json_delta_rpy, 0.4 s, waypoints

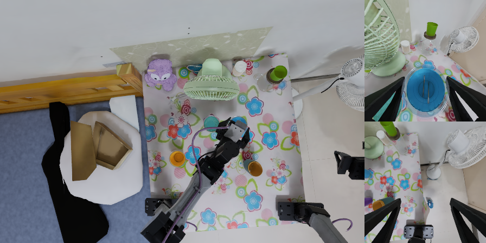R 276 -352 317, 50 -1 -87, 1 -100 2, 90. L 379 -4 192, 72 -50 -47, -50 -85 14, 77. Camera 329 162 1057, 7 7 -99, 1 -100 -7

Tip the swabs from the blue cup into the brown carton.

{"left": {"position": {"x": -11.4, "y": 54.7, "z": 36.9}, "rotation": {"roll": -6.3, "pitch": 0.4, "yaw": 2.9}, "grip": 0.84}}
